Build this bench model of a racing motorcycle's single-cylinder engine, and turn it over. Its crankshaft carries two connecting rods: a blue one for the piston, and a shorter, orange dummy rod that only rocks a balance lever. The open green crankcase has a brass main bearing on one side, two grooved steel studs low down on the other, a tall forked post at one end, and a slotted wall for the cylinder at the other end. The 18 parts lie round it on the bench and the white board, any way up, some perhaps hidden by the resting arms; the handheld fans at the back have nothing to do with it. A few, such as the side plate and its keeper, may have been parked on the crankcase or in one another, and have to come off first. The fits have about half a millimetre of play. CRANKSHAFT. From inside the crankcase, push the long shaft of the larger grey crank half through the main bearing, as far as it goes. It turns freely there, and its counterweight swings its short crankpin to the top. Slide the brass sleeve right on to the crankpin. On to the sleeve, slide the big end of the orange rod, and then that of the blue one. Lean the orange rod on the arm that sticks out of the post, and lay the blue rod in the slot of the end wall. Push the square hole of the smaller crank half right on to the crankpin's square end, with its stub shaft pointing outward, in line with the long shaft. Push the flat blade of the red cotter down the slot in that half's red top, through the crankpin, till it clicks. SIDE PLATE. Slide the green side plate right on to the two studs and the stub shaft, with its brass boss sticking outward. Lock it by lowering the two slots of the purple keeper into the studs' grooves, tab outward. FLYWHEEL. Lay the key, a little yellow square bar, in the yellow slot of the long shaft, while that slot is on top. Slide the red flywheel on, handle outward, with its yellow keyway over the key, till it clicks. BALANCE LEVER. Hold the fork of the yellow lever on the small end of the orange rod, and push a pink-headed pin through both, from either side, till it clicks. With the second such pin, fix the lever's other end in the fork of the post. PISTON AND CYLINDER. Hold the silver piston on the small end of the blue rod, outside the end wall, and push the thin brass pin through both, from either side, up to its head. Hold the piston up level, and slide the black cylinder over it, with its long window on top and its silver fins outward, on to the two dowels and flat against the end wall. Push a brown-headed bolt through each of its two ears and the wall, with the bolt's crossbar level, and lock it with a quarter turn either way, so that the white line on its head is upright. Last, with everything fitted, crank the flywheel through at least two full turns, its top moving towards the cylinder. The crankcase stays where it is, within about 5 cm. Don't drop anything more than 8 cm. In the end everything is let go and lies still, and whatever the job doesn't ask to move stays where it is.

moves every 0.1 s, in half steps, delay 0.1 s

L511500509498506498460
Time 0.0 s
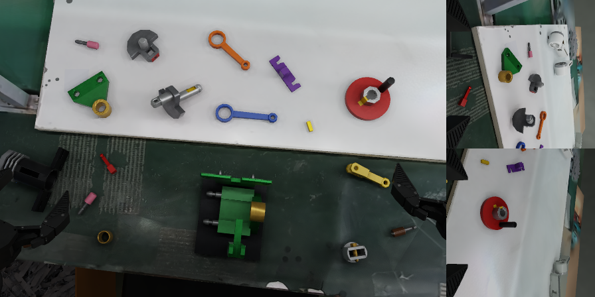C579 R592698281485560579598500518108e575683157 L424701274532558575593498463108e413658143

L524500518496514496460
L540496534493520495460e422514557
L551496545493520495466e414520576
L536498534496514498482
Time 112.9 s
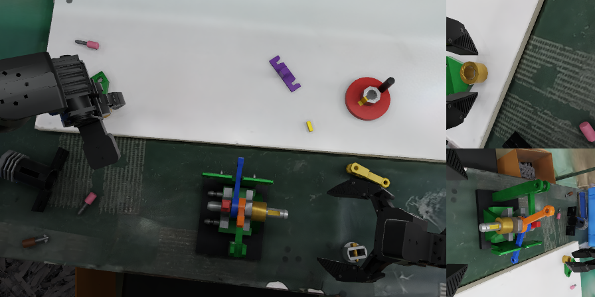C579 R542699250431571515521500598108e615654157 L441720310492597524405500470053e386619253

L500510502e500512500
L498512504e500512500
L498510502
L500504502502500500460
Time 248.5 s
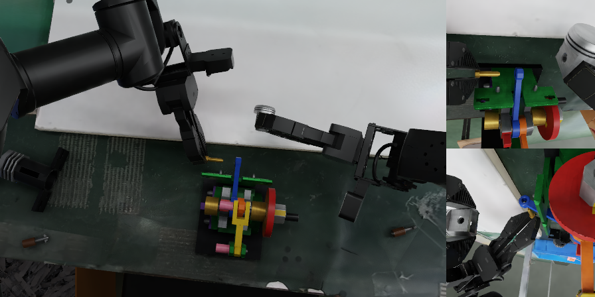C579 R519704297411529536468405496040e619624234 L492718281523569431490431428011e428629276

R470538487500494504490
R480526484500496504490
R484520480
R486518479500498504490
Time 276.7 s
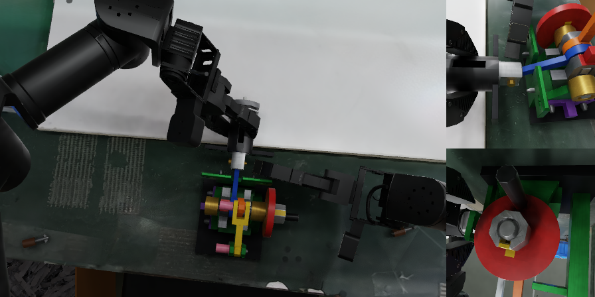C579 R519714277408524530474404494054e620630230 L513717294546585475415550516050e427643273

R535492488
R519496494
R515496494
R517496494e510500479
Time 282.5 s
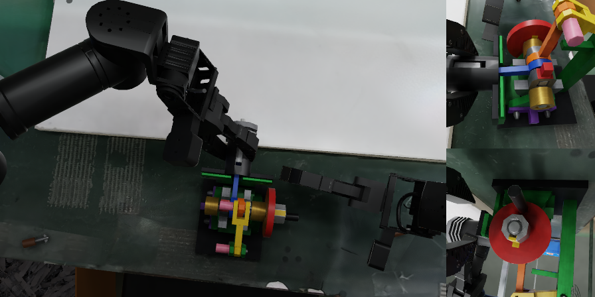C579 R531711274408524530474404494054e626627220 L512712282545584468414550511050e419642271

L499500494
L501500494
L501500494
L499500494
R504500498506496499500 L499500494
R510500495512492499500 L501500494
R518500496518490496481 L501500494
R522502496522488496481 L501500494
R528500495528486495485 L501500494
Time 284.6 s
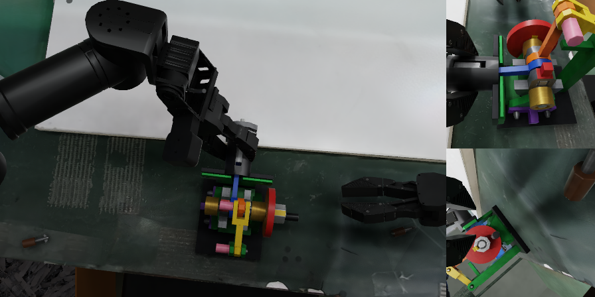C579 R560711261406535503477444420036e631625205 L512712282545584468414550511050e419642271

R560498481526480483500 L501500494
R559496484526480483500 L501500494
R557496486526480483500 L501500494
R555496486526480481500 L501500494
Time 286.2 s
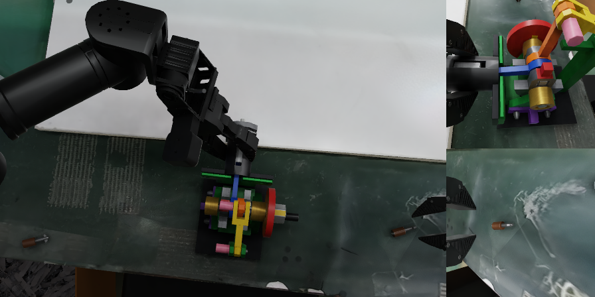C579 R594712248446583487521498402036e632624180 L512712282545584468414550511050e419642271

R497512492501494494500 L501500494
R497514494501496494500 L501500494
R497514494503496494500 L501500494
R497514492501494494500 L501500494
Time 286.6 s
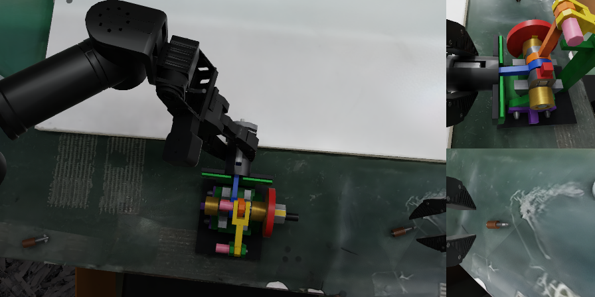C579 R594714247451586487524500403036e632624180 L512712282545584468414550511050e419642271

R497510494 L501500494
R498504498 L501500494
L501500494
L501500494
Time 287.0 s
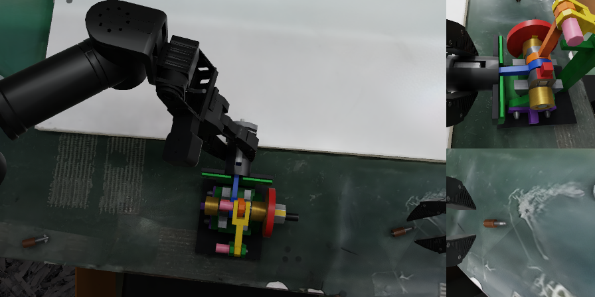C579 R594716247453587487526499403036e632624180 L512712282545584468414550511050e419642271

L501500494
L501500494
L501500494
L501500494
L501500494
R489522495502500498500 L501500494
R483540492 L501500494
R476542484502498498500 L501500494
R487526489 L501500494
R487520493 L501500494
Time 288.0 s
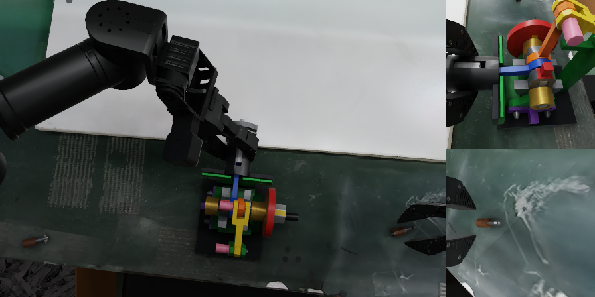C579 R591722245454588488526501404036e632624181 L512712282545584468414550511050e419642271

R488522497 L501500494
R489522495 L501500494
R491518495 L501500494
R494514497 L501500494
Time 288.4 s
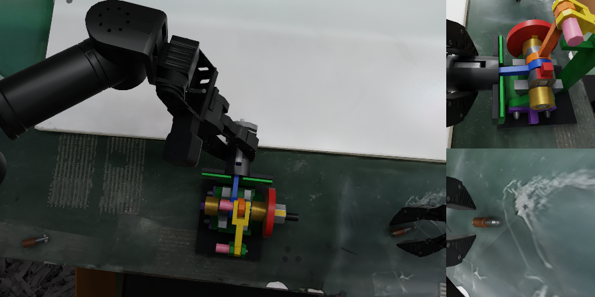C579 R589726245454588488527501404036e632624182 L512712282545584468414550511050e419642271

R494510499 L501500494
R494510499 L501500494
R494512499 L501500494
R494514497 L501500494
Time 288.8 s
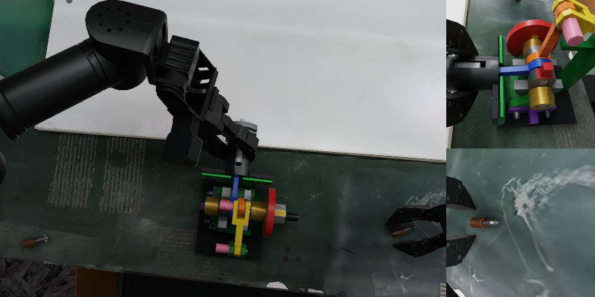C579 R588728245454588488526501404036e632624184 L512712282545584468414550511050e419642271

R496508496500500500463 L501500494
R500504498500500500463 L501500494
R500500500500500500472 L501500494
R500500500500502500485 L501500494
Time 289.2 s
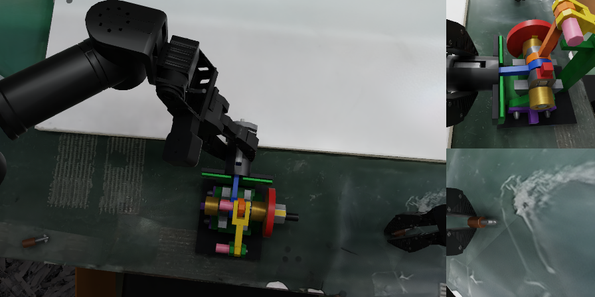C579 R587729244454588488527501404015e633624185 L512712282545584468414550511050e419642271

R500500500500502500485 L501500494
R500500500500500500485e501494506 L501500494
Re501494506 L501500494
L501500494
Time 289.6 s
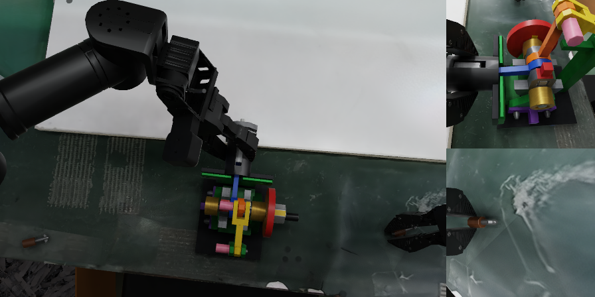C579 R587729244454588488526501404015e633624185 L512712282545584468414550511050e419642271

L501500494
L501500494
L501500494
L501500494
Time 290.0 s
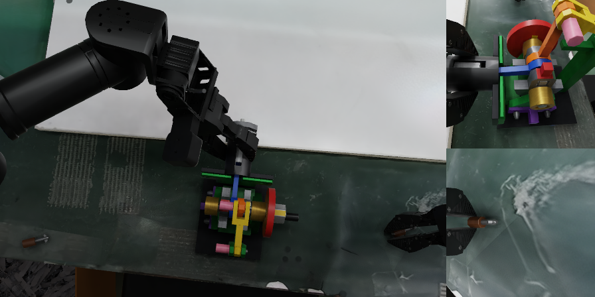C579 R587729244454588488526501404015e633623185 L512712282545584468414550511050e419642271

L501500494
L501500494
R500480500 L501500494
R498460500498502502490 L501500494
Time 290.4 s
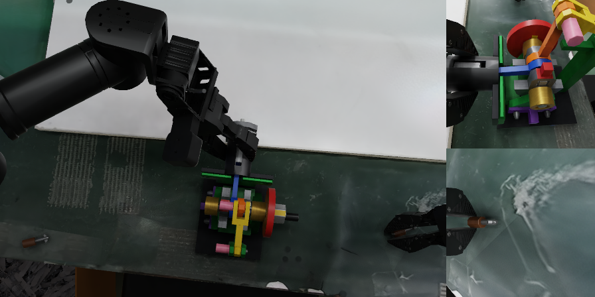C579 R587729244454588488526500404016e633623185 L512712282545584468414550511050e419642271

R491456509497510508490 L501500494
R488466517493518513490 L501500494
R486480518488524515490 L501500494
R484488520486526518490 L501500494
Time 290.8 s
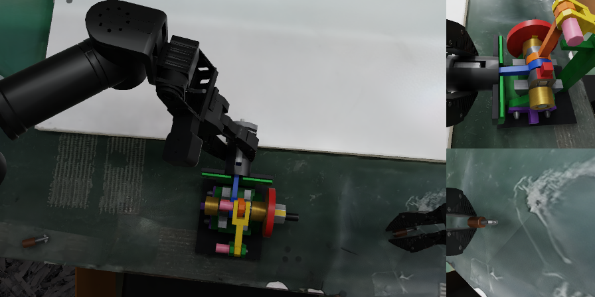C579 R585722245447584488518497402016e632623183 L512712282545584468414550511050e419642271

R480492520486528518490 L501500494
R478494520486528516490 L501500494
R472494521484528516490 L501500494
R469494526484528516490 L501500494
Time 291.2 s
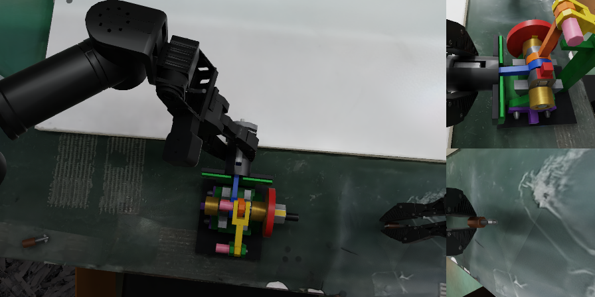C579 R580720249435575492498487401016e633623186 L512712282545584468414550511050e419642271

R463494530484528516490 L501500494
R459494531484528516490 L501500494
R452494535484528518490 L501500494
R448494538482526518490 L501500494
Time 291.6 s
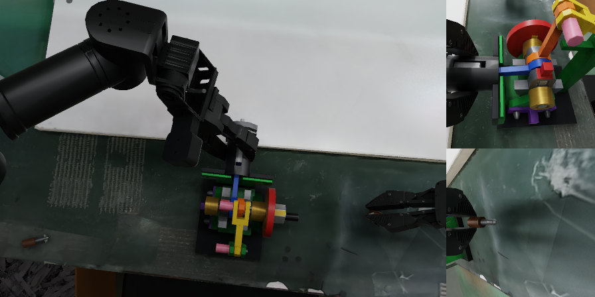C579 R572718256425566498480475405016e633624191 L512712282545584468414550511050e419642271

R446492540482524518490 L501500494
R444492542482524518490 L501500494
R464498524489514511490 L501500494
R464498524489512511490 L501500494
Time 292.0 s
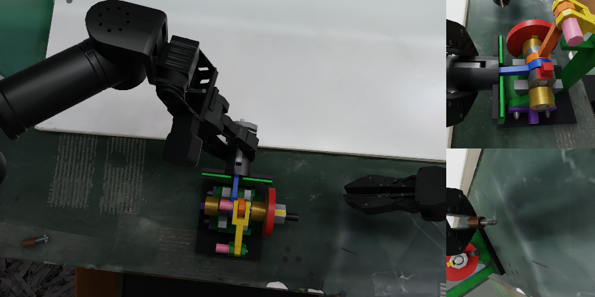C579 R562716264417556505468461414016e632625199 L512712282545584468414550511050e419642271

R454494537484520518490 L501500494
R463496526489512513490 L501500494
R466498524487512513490e492520523 L501500494
R456494535482518520490e489526527 L501500494
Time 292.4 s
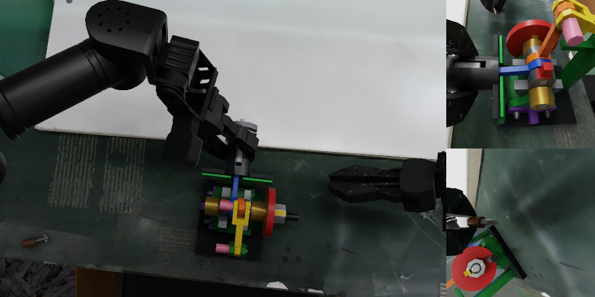C579 R554715270413548509464450421016e631626206 L512712282545584468414550511050e419642271

R446492538480518524490 L501500494
R450496536480518524490 L501500494
R456494535480520524490 L501500494
R457494533480518524490 L501500494
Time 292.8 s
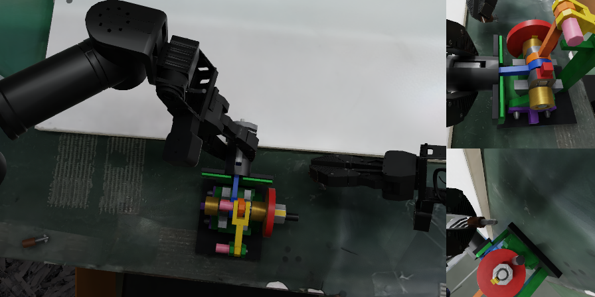C579 R544713278408535516464434435016e628631212 L512712282545584468414550511050e419642271

R463496528480518524490 L501500494
R465494526480518524490 L501500494
R468496524479518524490 L501500494
R468496524479518524490 L501500494
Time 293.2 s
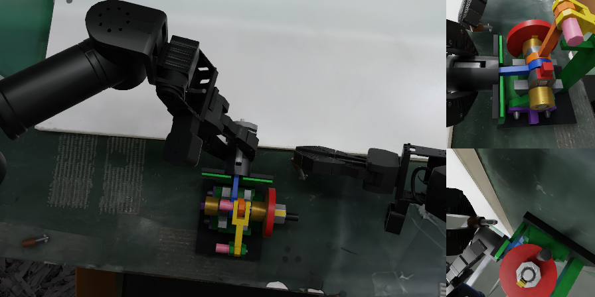C579 R537712284406521525469419450016e625636217 L512712282545584468414550511050e419642271

R474496519480520522490 L501500494
R477496515480520522490 L501500494
R479496512478520522490 L501500494
R477496513479518524490 L501500494
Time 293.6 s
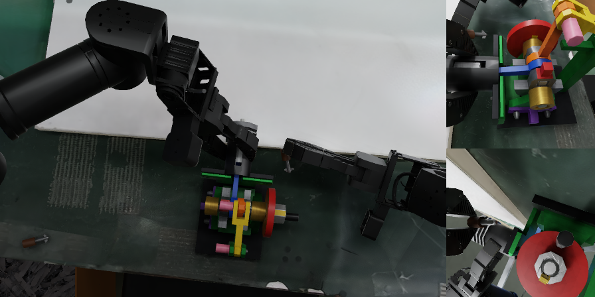C579 R532711288408510537477408468016e623640219 L512712282545584468414550511050e419642271

R481496512478520522490 L501500494
R483496510478520522490 L501500494
R483496508478520522490 L501500494
R483496508478520520490e498524484 L501500494
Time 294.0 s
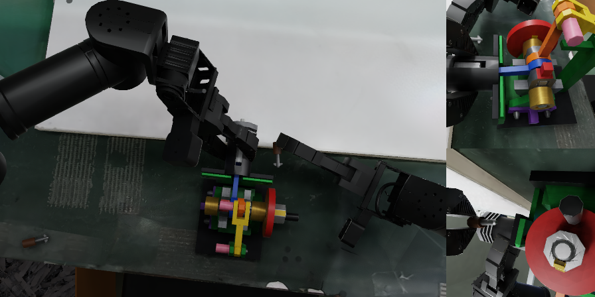C579 R529711291413503549489402485016e622644218 L512712282545584468414550511050e419642271

R486496498483514514490e502516480 L501500494
R493496489491510509490 L501500494
R497498486495506507490 L501500494
R495498487495506507490 L501500494
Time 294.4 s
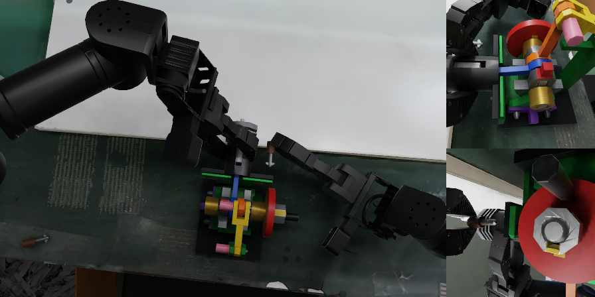C579 R527710290418501557497400496016e622647216 L512712282545584468414550511050e419642271

R495496489494506505490 L501500494
R495496487494506505490 L501500494
R497498492 L501500494
R497498494 L501500494
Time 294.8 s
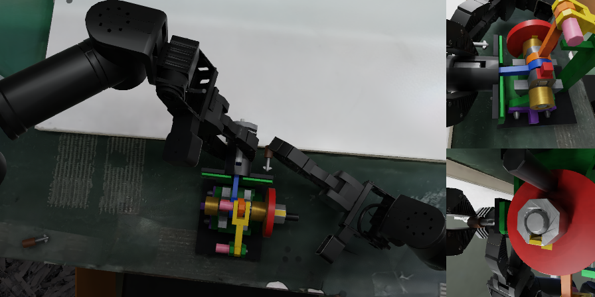C579 R526710288420500560500400500016e623647214 L512712282545584468414550511050e419642271

R500498500 L501500494
L501500494
L501500494
L501500494
L501500494
L501500494
L501500494
L501500494
R500498500500498500490 L501500494
R499498494 L501500494
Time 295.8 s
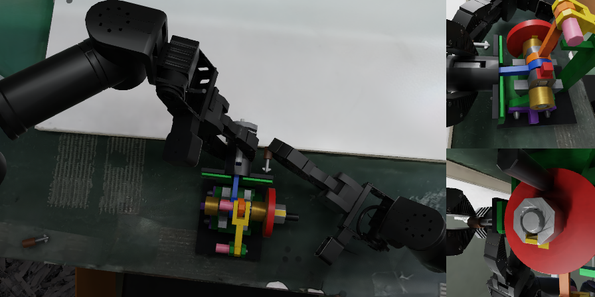C579 R526710288420500560500400500016e623647213 L512712282545584468414550511050e419642271

R499500490 L501500494
R497500488 L501500494
R497502486 L501500494
R497500488 L501500494
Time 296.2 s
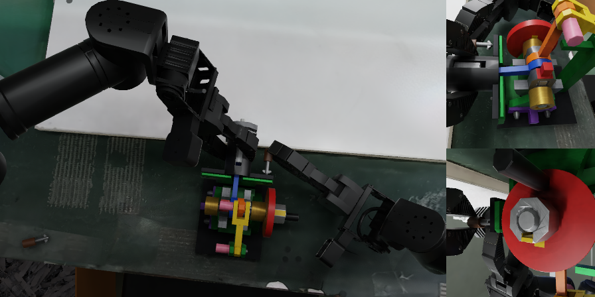C579 R526710287420500560500400500016e623647213 L512712282545584468414550511050e419642271

R496500484 L501500494
R496500482 L501500494
R496502482 L499500494
R500500500500500500490 L500500496
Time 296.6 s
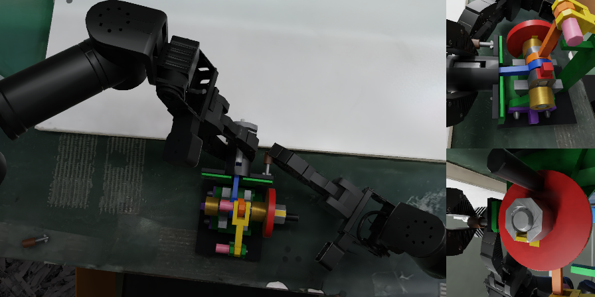C579 R526710285421500561500400499016e623647212 L512712282545584468414550511050e419642271

R500500500
hold
hold
hold
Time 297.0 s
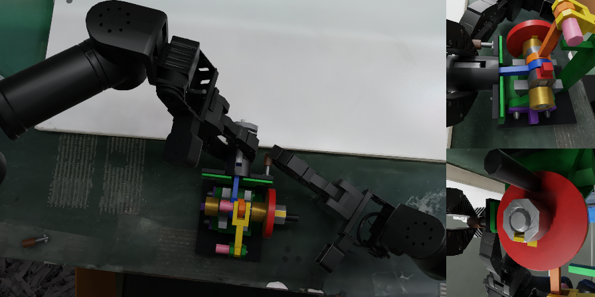C579 R526710285420500560500400500016e624647212 L512712282545584468414550511050e419642271

hold
R498500498500498500490
R497500494
R497500490
R498500486
R498502482
R496502482
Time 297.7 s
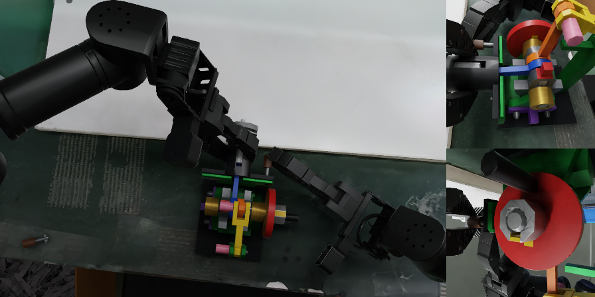C579 R525710283420500560500400499016e624647211 L512712282545584468414550511050e419642271

R496500482
R496500482
R498502482
R498502486
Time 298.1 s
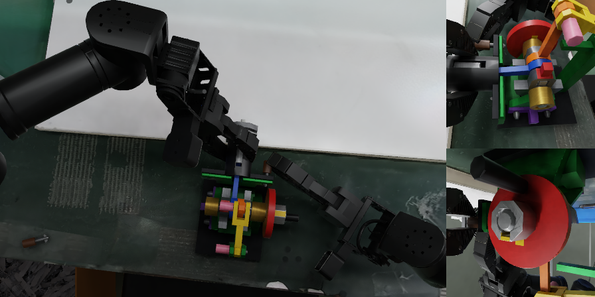C579 R525710281420500560500400499016e624647210 L512712282545584468414550511050e419642271

R497500490
R497500494
R499500494
R500500496
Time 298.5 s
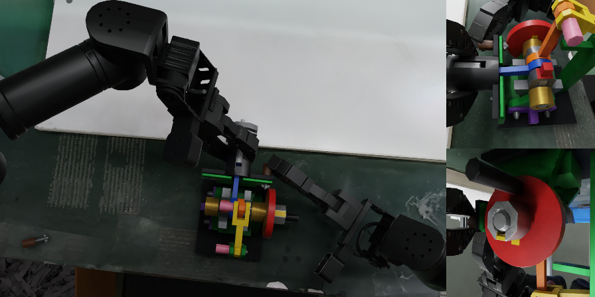C579 R525710280420500560500400499016e624646210 L512712282545584468414550511050e419642271

R500500496
R500500496
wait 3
R500500496500500496490
R500500496499500492490
R498500496497498486490
R498500496496498484490
R500500496498500480490
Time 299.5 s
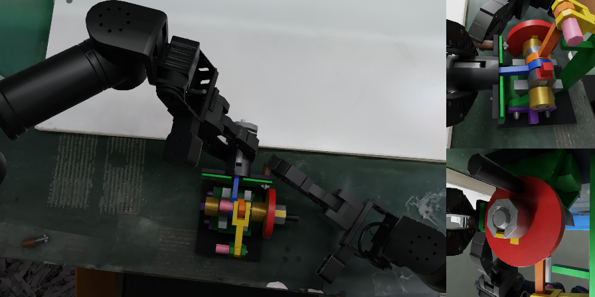C579 R525710280420506560493400500016e626644208 L512712282545584468414550511050e419642271

R500498496497500476490
R500498496495500472490
R498498496495500470490
R498498496495500468490
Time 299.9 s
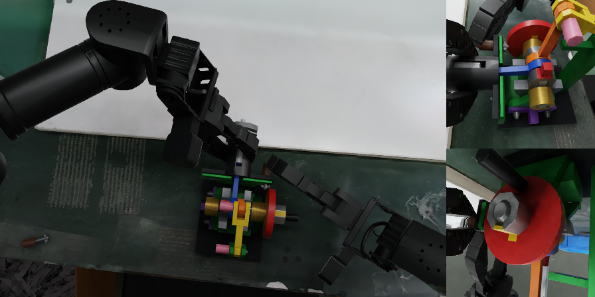C579 R525710280423522560475403503016e628639205 L512712282545584468414550511050e419642271

R498498496495498468490
R498498496495498468490
R498498496495500468490
R498498496497500468490
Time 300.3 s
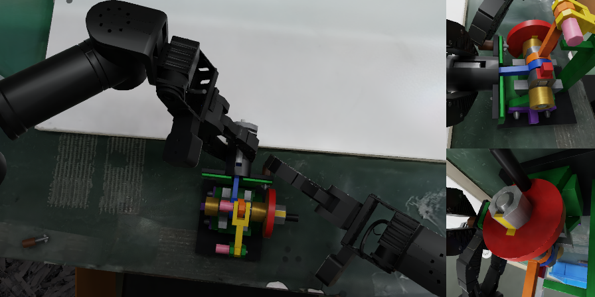C579 R525710280431541559453412506016e630634202 L512712282545584468414550511050e419642271

R498498496497498470490
R498498496495498470490
R498498496495500468490
R496498496495500470490
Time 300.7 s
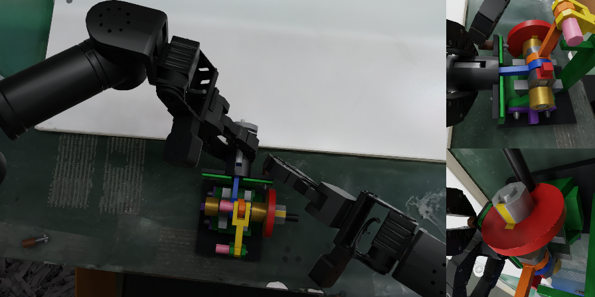C579 R525709280442557558434425508016e630633203 L512712282545584468414550511050e419642271

R496498496495500474490
R496498496498498480490
R496500496498498484490
R496500496497498490490
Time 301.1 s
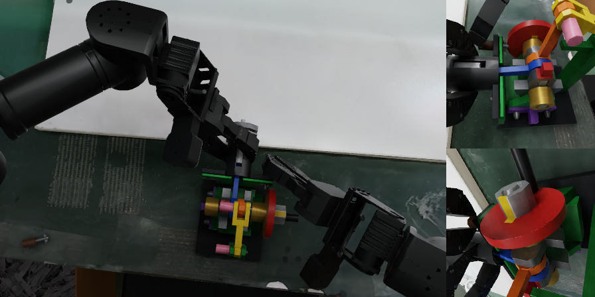C579 R525709280453568557422438510016e629633207 L512712282545584468414550511050e419642271

R496500496
Re499508494
Re499508494
R498500496
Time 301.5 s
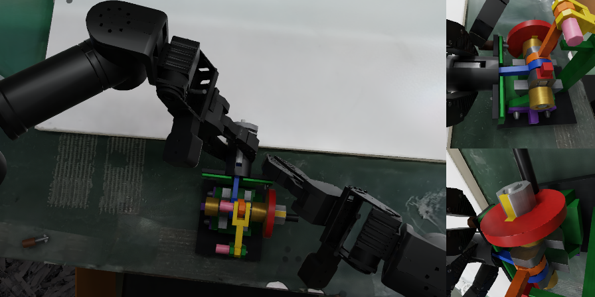C579 R525709280455570556420440511016e629634208 L512712282545584468414550511050e419642271

hold
hold
hold
R498500498500500500514
R498500498500500500509
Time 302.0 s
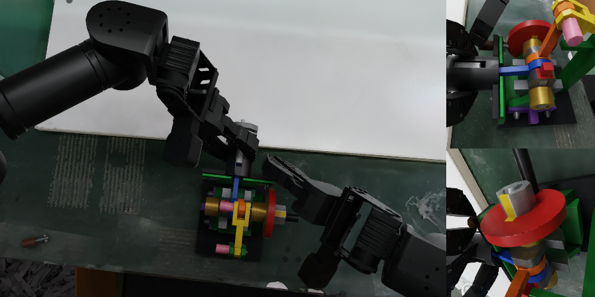C579 R525709280455570556421440511016e629634207 L512712282545584468414550511050e419642271

R498500498500500500507
R502500504
R502500504
hold
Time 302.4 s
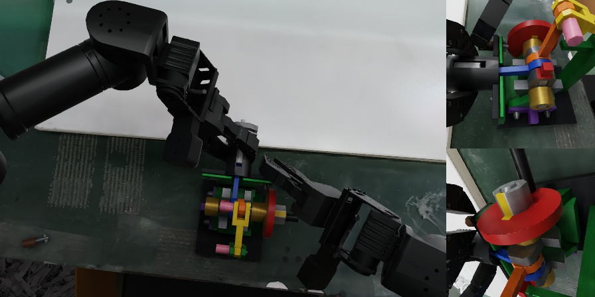C579 R524709279455570555421440511023e629634207 L512712282545584468414550511050e419642271

hold
R502500502502500516500
R502500502505500530500
R508506499504502534500
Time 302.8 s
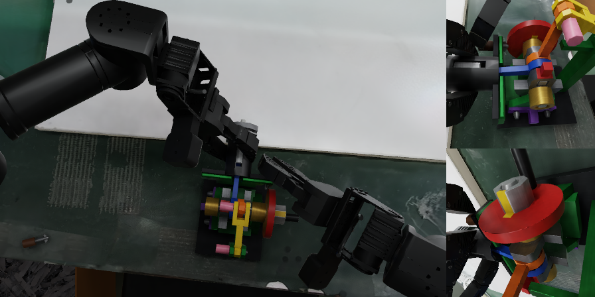C579 R524709280449565556426434509024e629634206 L512712282545584468414550511050e419642271

R508508497504500534500
R508508497504500534500
R506508497502500534500
R506508495502502534500
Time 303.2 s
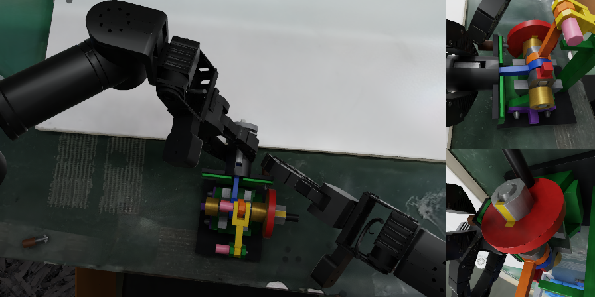C579 R524708280434548558445417506024e630634201 L512712282545584468414550511050e419642271

R504510496502500534500
R502510496502500534500
R502510496504500534500
R502510496504500536500
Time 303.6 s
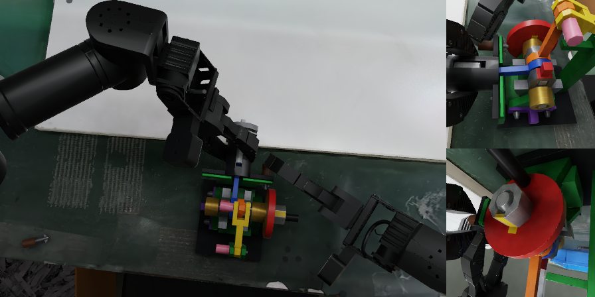C579 R525708280425528560468405503024e629637203 L512712282545584468414550511050e419642271

R500510496502500536500
R500510496500500520476
R500510496498500504476
R500502498500500500483
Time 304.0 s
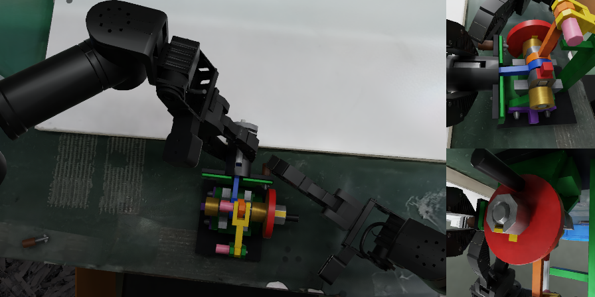C579 R525709280421512560486401501017e627642206 L512712282545584468414550511050e419642271

R500502498500500500484
R500502498500500500484
R500502498498500500484
hold
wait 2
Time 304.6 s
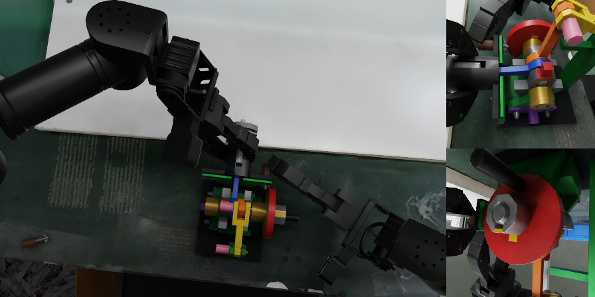C579 R525710280421512560486401502017e627642206 L512712282545584468414550511050e419642271

hold
R500502498500500496490
R500500498499500492490
R500500498498500486490
R500500498498498484490
R500498498498498480490
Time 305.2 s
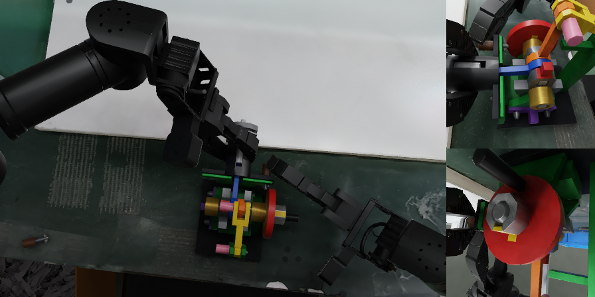C579 R525710280422518560479402502017e628640204 L512712282545584468414550511050e419642271

R500498498497500476490
R500498498497500472490
R500498498495500472490
R500498498495500470490
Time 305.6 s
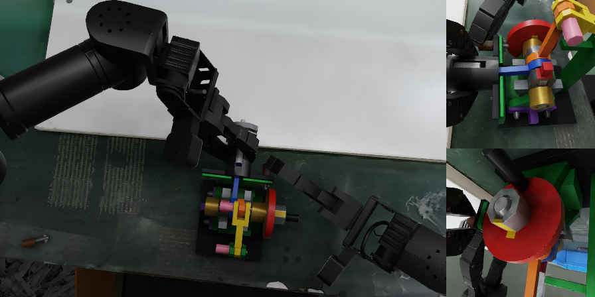C579 R525710280426533559463407504017e630636202 L512712282545584468414550511050e419642271

R500498498497500470490
R498498498497500470490
R498498498497500470490
R498498498497500472490
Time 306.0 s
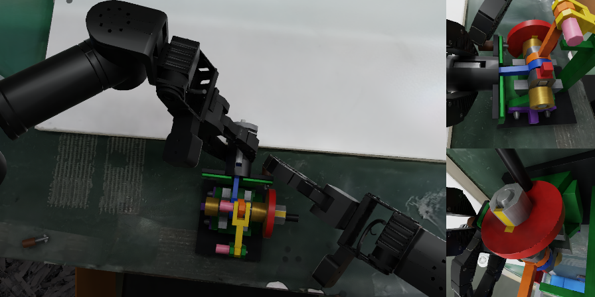C579 R525710280436549558444418507017e630634201 L512712282545584468414550511050e419642271

R498498498495500474490
R498498498496500480490
R498498498498498484490
R498498498499498492490
